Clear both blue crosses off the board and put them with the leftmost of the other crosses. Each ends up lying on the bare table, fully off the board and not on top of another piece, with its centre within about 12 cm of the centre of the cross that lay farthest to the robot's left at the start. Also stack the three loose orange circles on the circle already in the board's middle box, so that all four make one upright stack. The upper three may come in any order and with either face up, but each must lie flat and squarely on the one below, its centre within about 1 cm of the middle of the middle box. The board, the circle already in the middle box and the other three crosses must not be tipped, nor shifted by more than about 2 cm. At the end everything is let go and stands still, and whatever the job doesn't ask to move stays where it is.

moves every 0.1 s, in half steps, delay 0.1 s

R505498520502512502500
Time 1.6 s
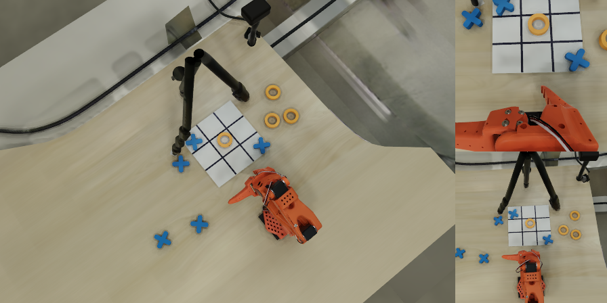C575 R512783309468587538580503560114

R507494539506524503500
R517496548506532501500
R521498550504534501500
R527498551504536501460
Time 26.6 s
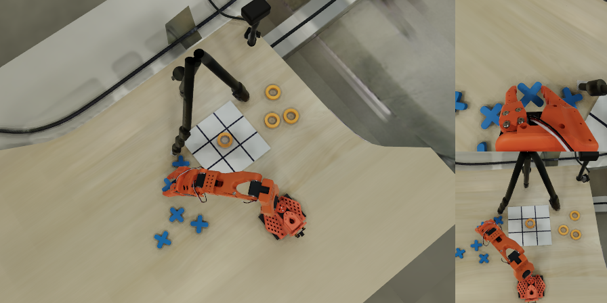C575 R457783302438577514521499598034

R465506434500476500490
R472514443500480500490
R480520454500484500490
R483518462500486502490
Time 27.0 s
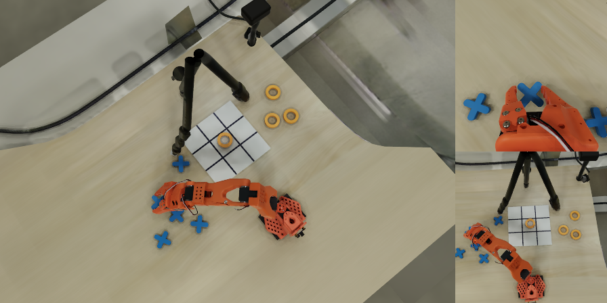C575 R451785291437578505506499600034

R486514468500488502490
R486508474500492502490
R494512485
R499514490
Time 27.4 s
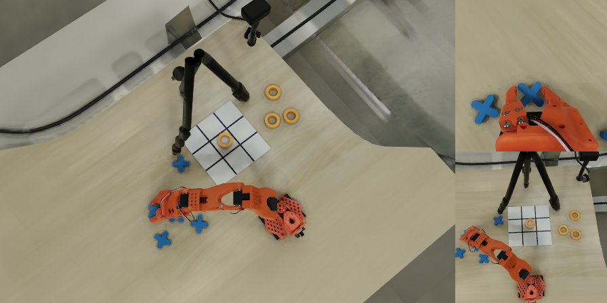C575 R448787286437577501501499600034

R501516492
R501518492
R501520492500498498490
R501520494
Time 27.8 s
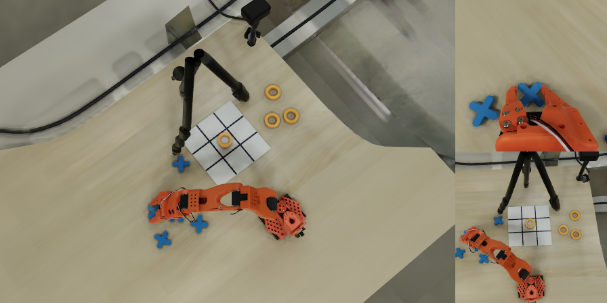C575 R448790286436577501500499600034

R501512492
R501506492
R501502494
R499502494
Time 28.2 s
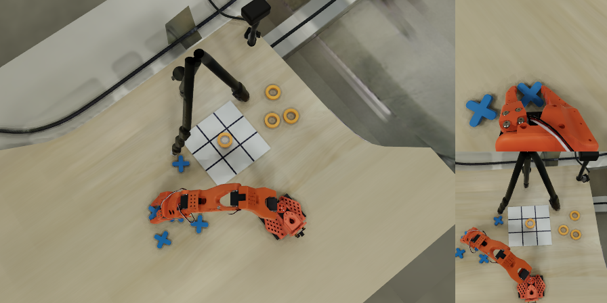C575 R448791286437577501500499600034

R499502492
R499500492
R499502496
hold
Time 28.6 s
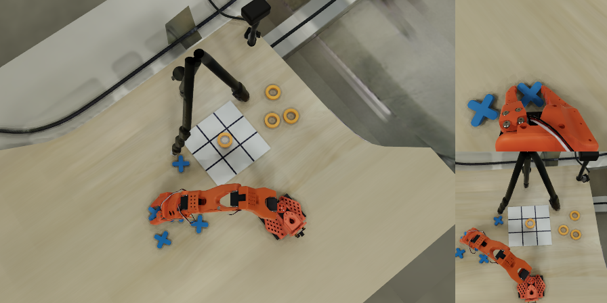C575 R448791285436577500499499600034

hold
R500500498500500500514
R500502498500500500512
R502502500500500500509
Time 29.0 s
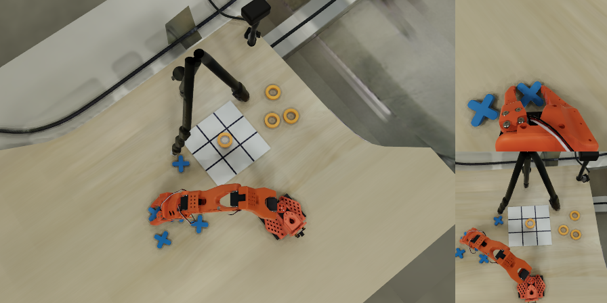C575 R448792285437577500499499600039

hold
hold
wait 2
R501484508500502500500
R500466514500504500500
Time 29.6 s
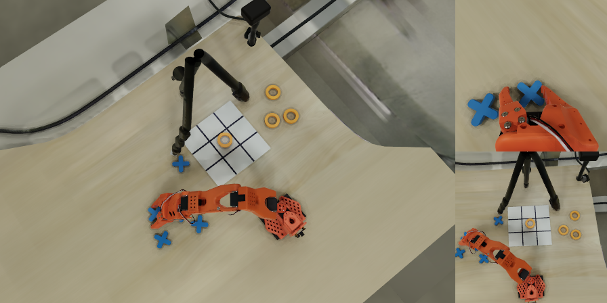C575 R448792285437577500499500600044

R519456524500508500500
R538456529500510500500
R551474546500518500500
R552488554500522502500
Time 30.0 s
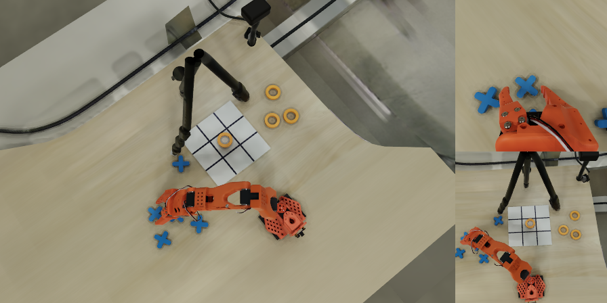C575 R454785288437578502503499600044

R554494557501522504500
R556496553501524504500
R557502549500524502500
R557502547500526502500
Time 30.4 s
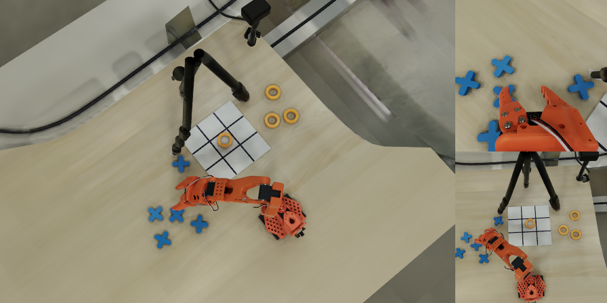C575 R466785297438578511518500598044

R537498533500518502500
R535498534500520502500
R551502546500528500500
R548502544500528500500
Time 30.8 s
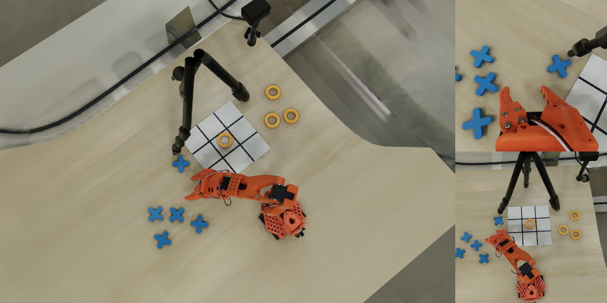C575 R475785304440578520531500595044

R548500542500528500500
R556502545500534500500
R543502535500526500500
R543502535500526498500
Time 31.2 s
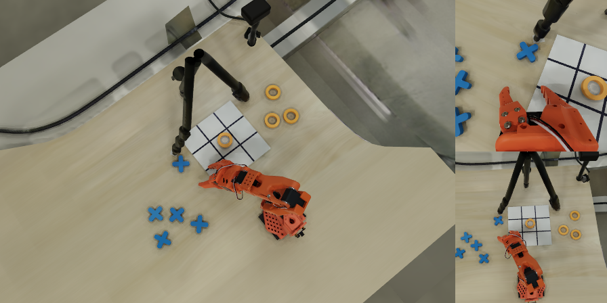C575 R484786312445577531549500587044

R554500543500536498500
R561500546500540500500
R558500545500540500500
R558500543500540498500
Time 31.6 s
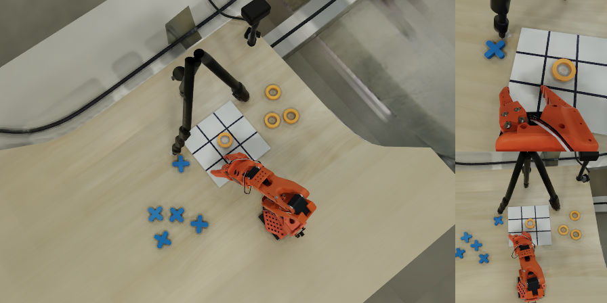C575 R495786320454577543569501573044

R556498543500540498500
R554496545500540500500
R554494545500540500500
R557492549500540500500
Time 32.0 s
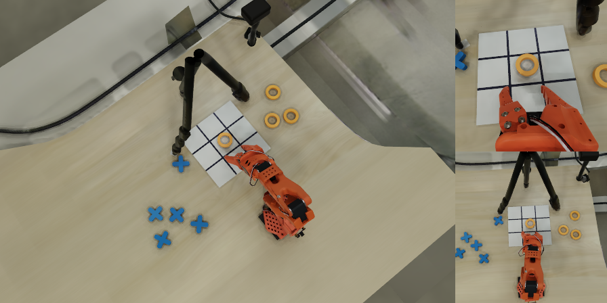C575 R506785329467577554586501551044

R557490551502540500500
R538496529500524500500
R540498529500524498500
R552494541500532500500
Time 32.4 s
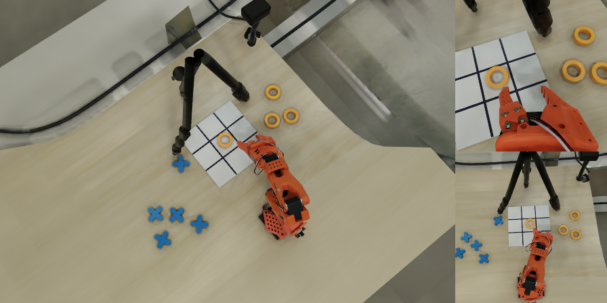C575 R515784336480577560595501531044

R543494535500526500500
R540500527500520498500
R542500527502522500500
R542500525502522500500
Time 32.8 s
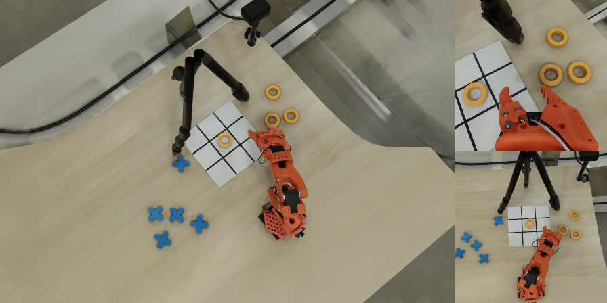C575 R523783343490577563599501514044

R535500520500516498500
R524500513500512500500
R517506510500508500500
R515510510500506500500
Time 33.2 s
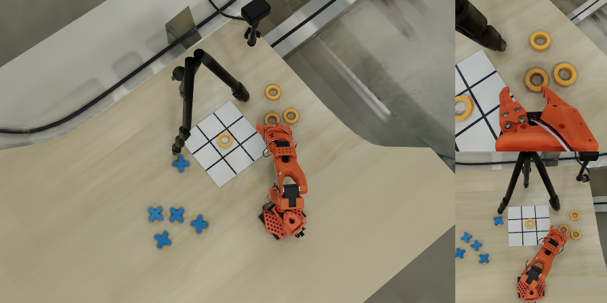C575 R528784346496577563600501505044

R515510508500506500500
R515512508500506500500
R515510508500506500500
R515510508
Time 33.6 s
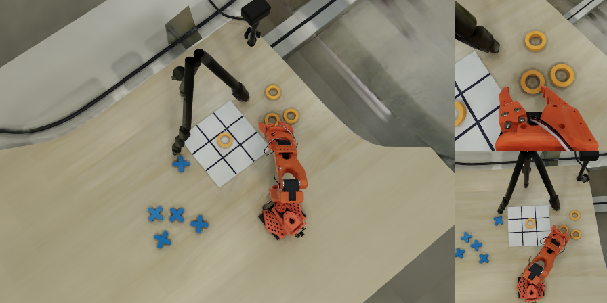C575 R529786347498577564600501502044

R513506508500504500500
R509502505
R506500503
R508500503
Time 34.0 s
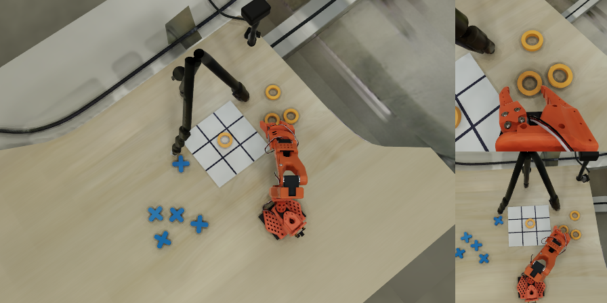C575 R530787348499577563600501501044

R508500501
R506498501
R504498501
hold
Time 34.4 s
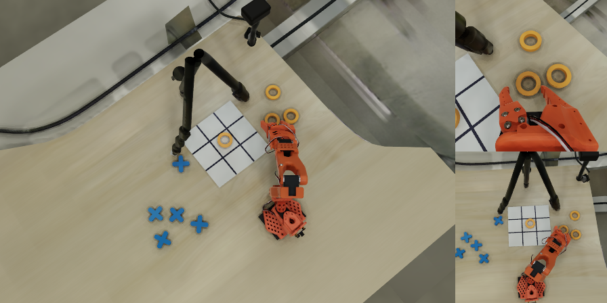C575 R531787349499577563600501500044

hold
hold
R501508508
R500514518
R500520516
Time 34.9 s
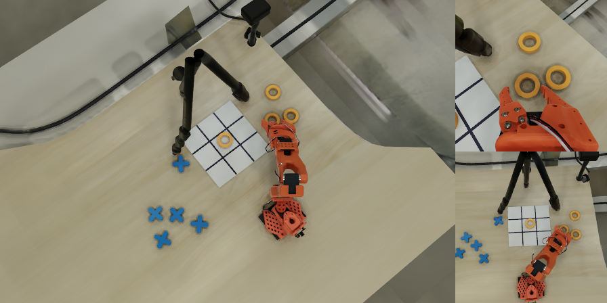C575 R531788350500577564600501499044

R501522510
R500522502
R502518498
R501512496498500500481
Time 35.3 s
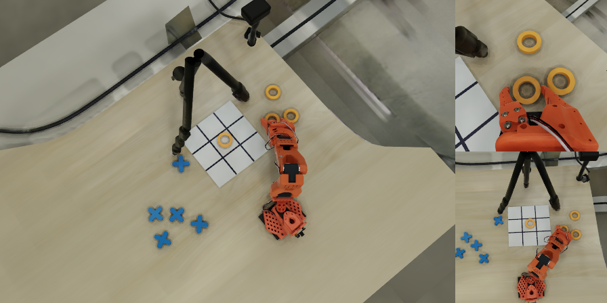C575 R531791352499577564600501499044

R499504496498500500481
R500502498498500500486
R500502498498500500486
R500502498498500500486
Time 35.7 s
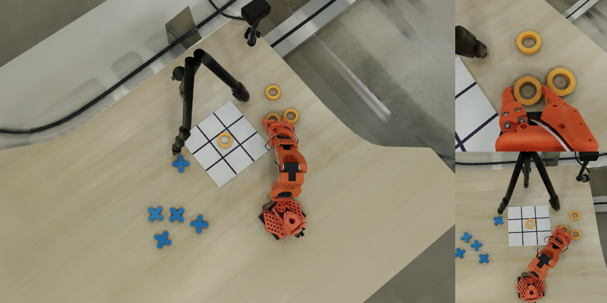C575 R531792352500576565600501499040

R500488498
R500470502502500500490
R499464494500500498490
R500464486
R499478490
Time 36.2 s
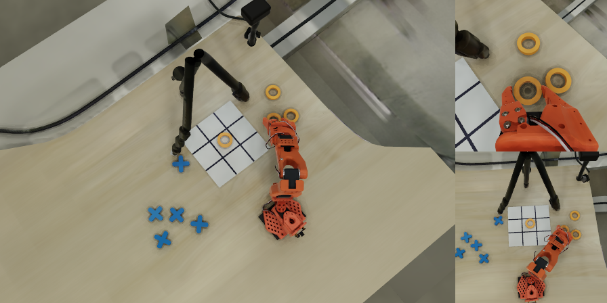C575 R532787351500578563600501499040

R497494496
hold
hold
R473496496500488500490
R449494495500476500490
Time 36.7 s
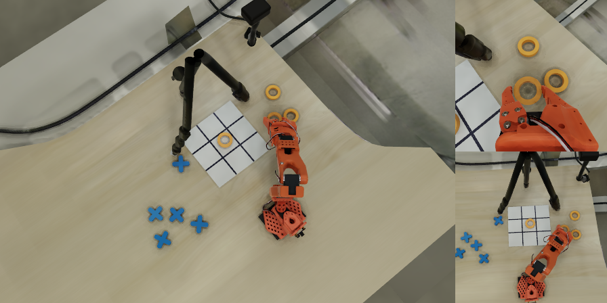C575 R531785350500577564600501499040

R430490491500468500490
R423488486500464500490
R446490491502476500490
R448490487502476500490
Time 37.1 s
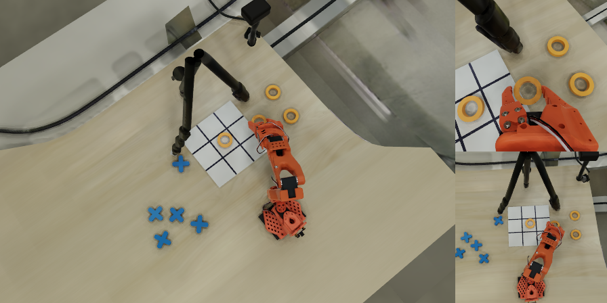C575 R520784348488578561598501518040

R435488481502468500490
R448490485502474500490
R453496478500476500490
R443498469500470500490
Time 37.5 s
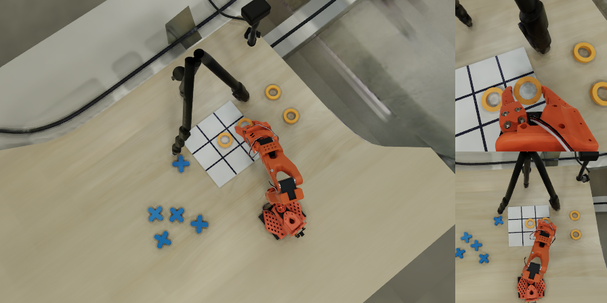C575 R510783345478578559594501534040

R454500474498476498490
R465508478500480498490
R465516478500480500490
R469516478500482500490
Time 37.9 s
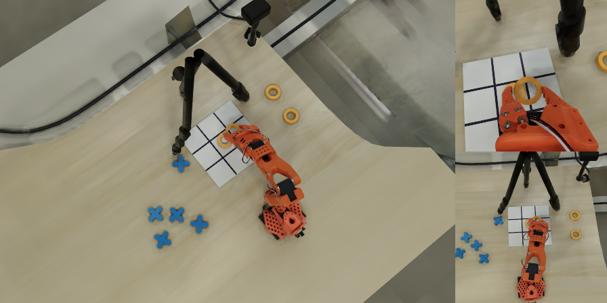C575 R502783341470577556588500547040

R475516481500486500490
R480512485500488500490
R487514490498492498490
R491516495
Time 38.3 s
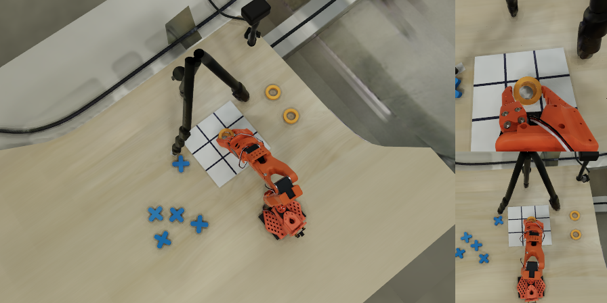C575 R498785338465577554584500554040

R495516495
R496514497
R495518495
R495514495
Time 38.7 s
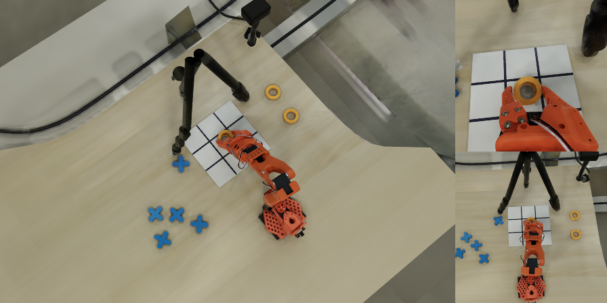C575 R497788339465577553584501554040

R495508495
R495504495
R495502495
R495502495
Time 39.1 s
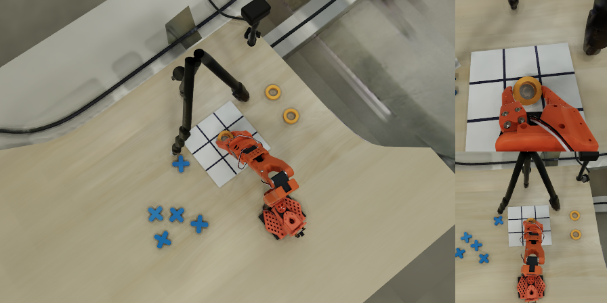C575 R497789338465577553584501554040

R495502495
R495502495
R497502496
hold
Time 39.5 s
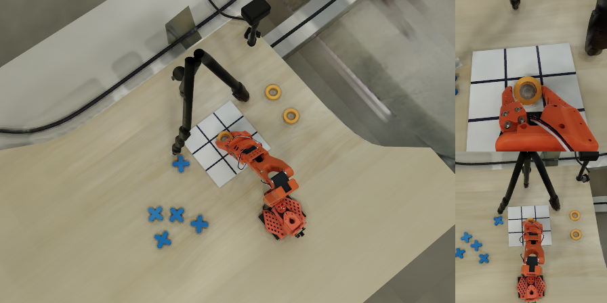C575 R497789338464577553583501555040

hold
hold
R500502498500498500514
R500500500500500500512
R500500500500500500509
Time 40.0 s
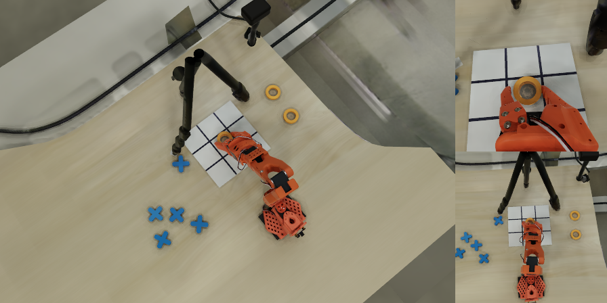C575 R497789338464577553583501556046

hold
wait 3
R505482505502504502500
R510464511502506502500
R522454517504512501500
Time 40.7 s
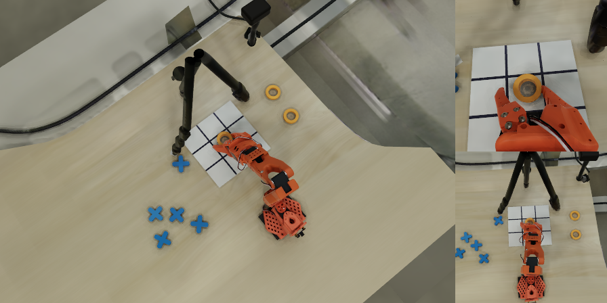C575 R497789337465579551583501556051

R535450520504518503500
R549472534502528502500
R555492551504532501500
R546502540502526502500
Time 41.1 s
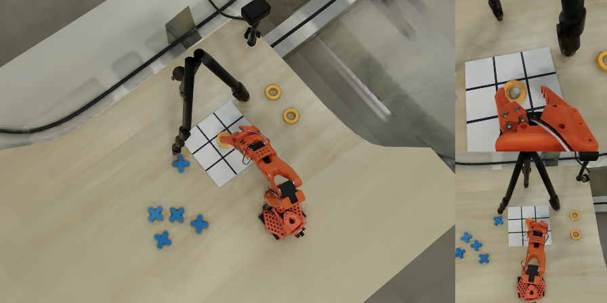C575 R504782342472577557590500544051

R547506536500526500500
R556506545502530500500
R552504541502526500500
R554502539500526500500
